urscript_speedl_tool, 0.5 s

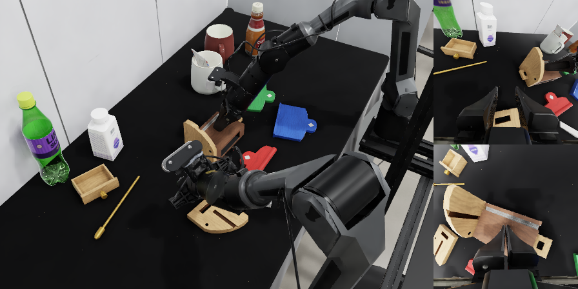R 7 735 781, -53 84 -12, 21 27 94, 0. L -54 708 591, -35 63 69, 77 -23 60, 32. Camera 787, 0 72 70, 100 0 0

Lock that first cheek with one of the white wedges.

speedl(in_tool([-0.002, -0.001, 0.000, 0.00, 0.00, 0.00]), a=5) # right
rq_move(255) # right
speedl(in_tool([-0.095, 0.081, -0.055, -0.38, -0.06, 0.55]), a=5) # left
rq_move(173) # left
